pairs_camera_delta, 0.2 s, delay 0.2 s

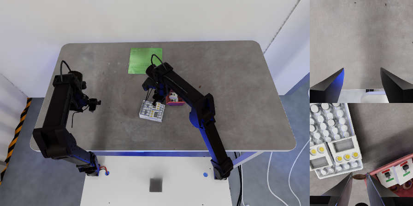R 38 -19 1020, 2 48 88, 50 -76 41, 20. L -331 39 926, 2 49 87, 100 1 -3, 51. Camera 968, -2 -49 -87

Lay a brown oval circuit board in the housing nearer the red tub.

R: position x=-42 y=+15 z=+12 rotation rx=-1.1 ry=-7.3 rz=-14.6 grip=-5 | L: position x=+0 y=+0 z=+0 grip=-1
